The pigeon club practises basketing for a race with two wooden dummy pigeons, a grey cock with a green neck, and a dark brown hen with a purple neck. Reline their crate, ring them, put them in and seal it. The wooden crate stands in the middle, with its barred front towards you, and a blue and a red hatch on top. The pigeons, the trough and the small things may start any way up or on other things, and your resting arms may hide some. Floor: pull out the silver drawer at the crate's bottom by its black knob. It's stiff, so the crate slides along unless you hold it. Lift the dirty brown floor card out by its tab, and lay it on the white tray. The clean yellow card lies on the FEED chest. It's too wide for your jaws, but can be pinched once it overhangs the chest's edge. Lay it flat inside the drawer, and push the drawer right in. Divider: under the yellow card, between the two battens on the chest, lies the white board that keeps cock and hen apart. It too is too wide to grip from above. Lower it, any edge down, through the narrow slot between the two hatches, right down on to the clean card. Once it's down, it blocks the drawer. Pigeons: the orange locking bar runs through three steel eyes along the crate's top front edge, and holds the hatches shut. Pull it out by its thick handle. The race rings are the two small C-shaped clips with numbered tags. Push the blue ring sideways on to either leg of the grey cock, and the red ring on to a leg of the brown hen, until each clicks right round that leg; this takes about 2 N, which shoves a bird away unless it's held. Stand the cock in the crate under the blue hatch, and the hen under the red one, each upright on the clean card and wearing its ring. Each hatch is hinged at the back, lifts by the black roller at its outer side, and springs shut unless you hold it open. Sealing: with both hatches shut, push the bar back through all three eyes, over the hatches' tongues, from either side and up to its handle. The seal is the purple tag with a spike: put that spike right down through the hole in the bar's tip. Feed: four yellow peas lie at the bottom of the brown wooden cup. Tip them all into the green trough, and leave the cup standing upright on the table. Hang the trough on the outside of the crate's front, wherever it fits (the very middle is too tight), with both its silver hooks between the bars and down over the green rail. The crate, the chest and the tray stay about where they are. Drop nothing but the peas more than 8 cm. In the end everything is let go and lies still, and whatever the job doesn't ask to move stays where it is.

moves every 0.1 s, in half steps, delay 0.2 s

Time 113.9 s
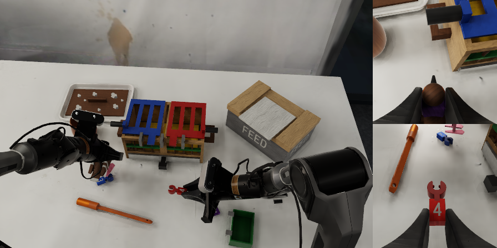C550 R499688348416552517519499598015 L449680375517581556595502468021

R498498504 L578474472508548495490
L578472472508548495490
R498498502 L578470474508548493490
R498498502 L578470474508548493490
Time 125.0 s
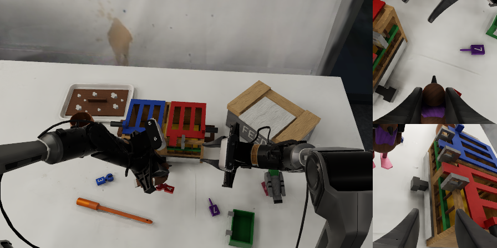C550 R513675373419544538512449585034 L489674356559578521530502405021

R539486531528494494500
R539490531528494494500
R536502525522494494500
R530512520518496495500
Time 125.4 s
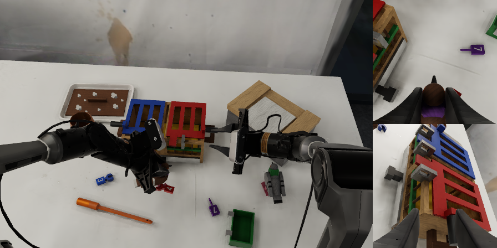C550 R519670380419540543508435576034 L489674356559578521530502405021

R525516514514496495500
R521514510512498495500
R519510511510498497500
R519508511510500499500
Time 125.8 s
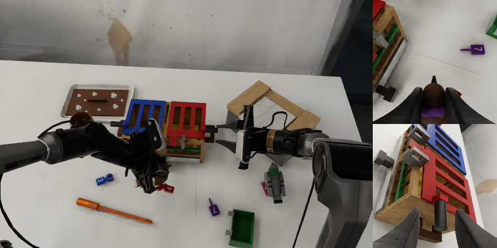C550 R522672383419538544504429570034 L489674356559578521530502405021

R519508511510500499500
R519510511508500499500
R517508507506500498500
R514504503
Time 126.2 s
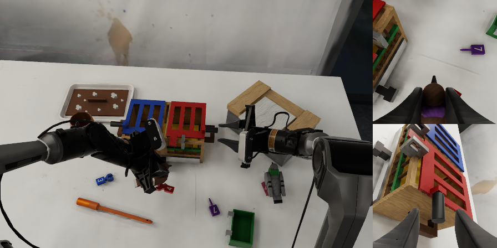C550 R524674386418536545503425566034 L489674356559578521530502405021

R510502499
R510502497
R510502497
R510502497
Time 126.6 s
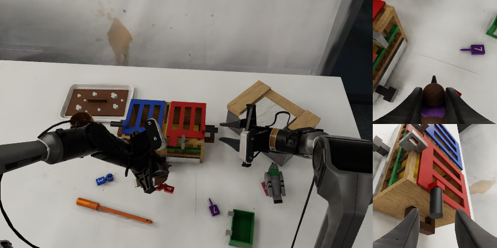C550 R524674386419536545503424565034 L489674356559578521530502405021

R510504497
R510504497
R510502497
R510502497
R510504497
R510504497
R510504497
R510504497
R492510507
R475518518500502502500
R462520525
R458520527
R468512525
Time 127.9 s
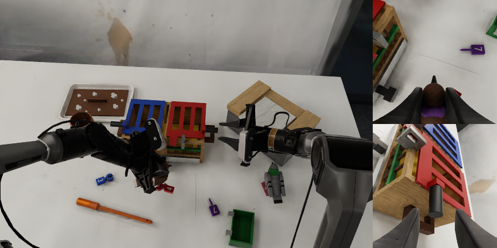C550 R522676389418535546504424565034 L489674356559578521530502405021

R476504522
R487492517
R497482516500504498500
R501470514502504498500
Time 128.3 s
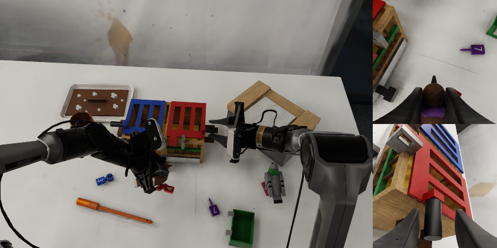C550 R517676392418534546504423564034 L489674356559578521530502405021

R501458512
R501442518508502497500 L497468514500484498490
R502432522508500499500 L492436531500470498490
R503428532510500497500 L489406541500456496490
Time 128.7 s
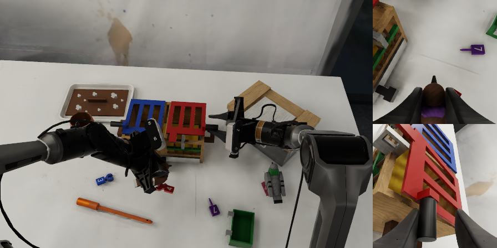C550 R517671394419534547504423563035 L488673356558578521532502405021

R505426540510502497500 L489392545502452496490
R508428550510502497500 L489396545502452496490
R510432555510502497500 L492402547504452496490
R511444561510502497500 L498418554504452496490
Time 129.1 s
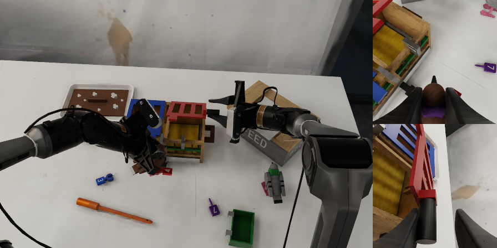C550 R517660401418532548503419558035 L486658364552578536555501416021

R511458567508504499500 L503432562504452496490
R511472567506504500500 L516456575504452496490
R511478565506504500500 L525482584502452498490
R509488543 L521498563502468500490
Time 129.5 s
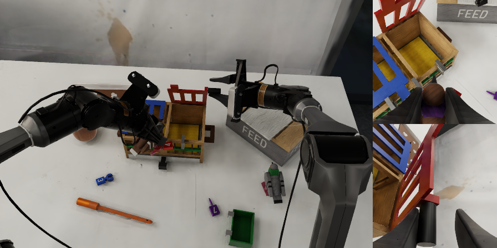C550 R517652412418529550503415553035 L486646374542576550576501435021

R509492535 L525510560504472498490
R509494533502504498500 L531516566504472498490
R509494533 L536516569504470498490
R508496523 L538520573504470498490
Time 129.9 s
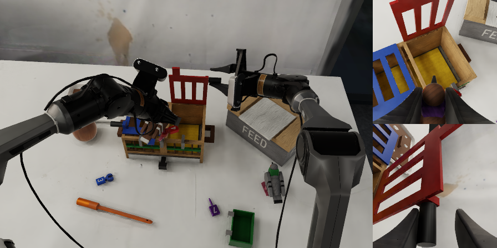C550 R518651419418528551503414551035 L489647385531576557587501451021

R509496513 L540524575504472498490
R509496507 L540524571506474498490
R508496505 L530518554506480498490
R508496505 L526512544504484500490
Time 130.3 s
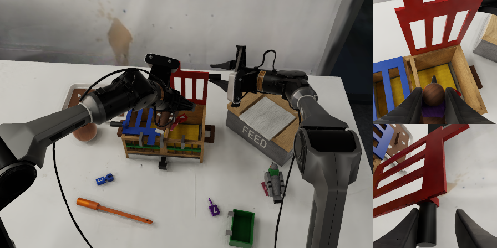C550 R518651421419528551502414551035 L494652397522576561594500467021

R508496505 L525508540504486500490
R506496506 L523506536504486500490
R506496506 L520508530504488500490
R506496504 L518506527504492500490
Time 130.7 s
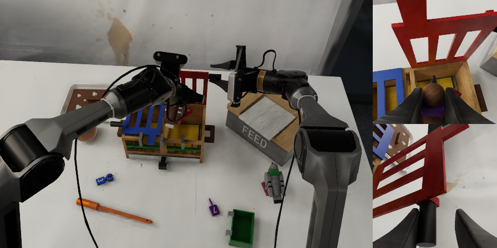C550 R518651421419528551502414551035 L497655404516576563597500476021

R504496504 L518504523504494500490
R504496504 L516502521504494500490
R506496504 L516500519504494500490
R504496504 L514502519506494500490
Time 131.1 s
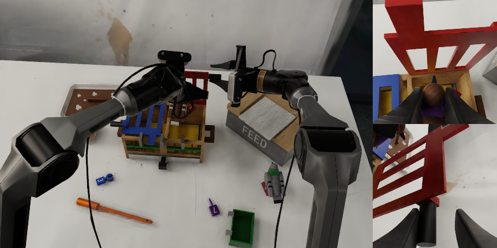C550 R518651421419528551502414551035 L499657407513576564598499482021

R504496504 L513502517506496500490
R504496504 L513500511
R504496504 L511496507
R504496504 L510494505
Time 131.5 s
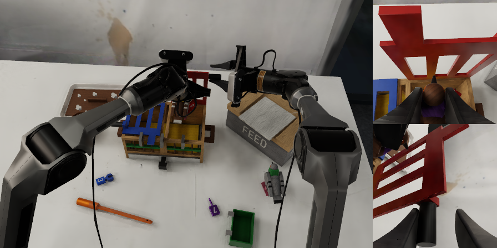C550 R518651421419528551502414551035 L499658409511575565599499485021

R504496504 L510494503
R504496502 L508494503
R504496502 L508496503
R502496500 L510496503
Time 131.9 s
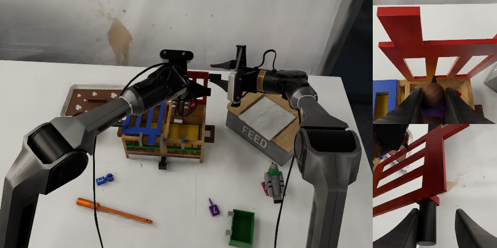C550 R518651421419529551502414551035 L499658410511575565599499485021

R502496500 L508496503
R502496500 L508496503
R504496500 L508496503
R502496500 L508496503
R502496500 L510496503
R502496500 L508496503
R502496500 L506498502
R502496500 L504498502
L504498502
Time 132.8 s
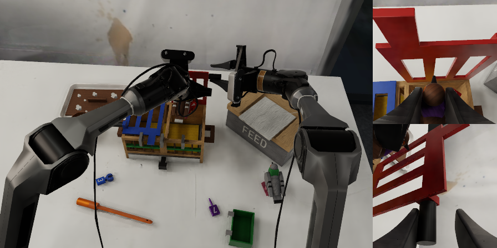C550 R518651421419529551502414551035 L500658410510575566599500485021

L504498502
L506498502
L504498502
L504498502
L504498502
L504498502
L504498502
L504498502
L504498502
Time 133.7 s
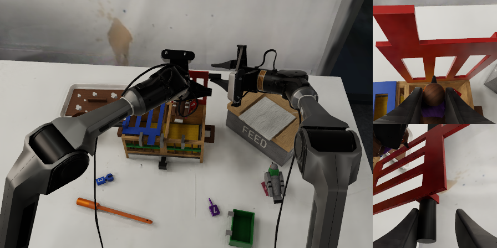C550 R519651422420529552502414551035 L500658410510574566599500485021

L504498502
hold
hold
hold
hold
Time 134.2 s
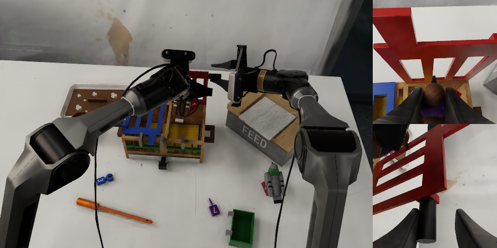C550 R519651421420529552502414551035 L500657410511574566599500485021

L502512494498500500490
L501526488
L501546492494502502490
L500560496492502503490
L500562502492500501490
L500570504490500501490
L500572504490500501490
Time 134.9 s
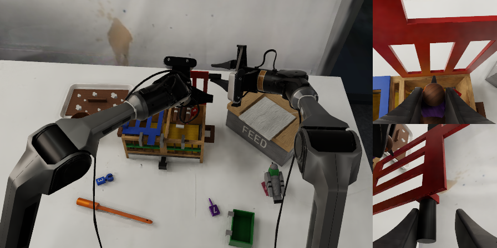C550 R519651421420529552502414551035 L501665409510576564599500483021

L496572506490498501490
L494570506488498501490
L492570507488498501490
L492556503492498499490
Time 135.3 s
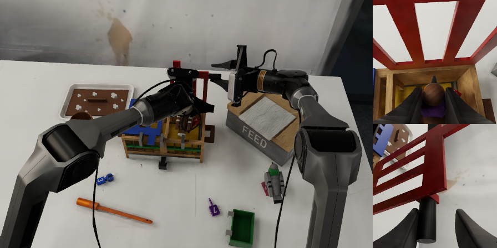C550 R519651421420529552502414551035 L502676409510579561598501483021

L494540502
L494528500
L492524503
L490518503
